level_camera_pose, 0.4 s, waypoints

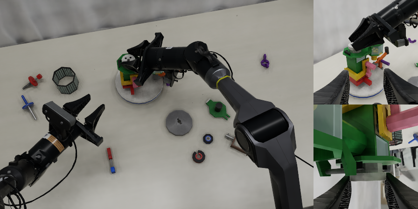R -76 831 523, -82 49 30, -35 -1 -94, 38. L -160 803 370, 58 17 80, 81 0 -58, 40. Camera 986, 0 91 42, 100 0 0
R481708381418549530465499406038 L460701343558517580581500442040

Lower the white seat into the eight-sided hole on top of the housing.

R481709380418549530465499406000 L460701343557517580582500442041
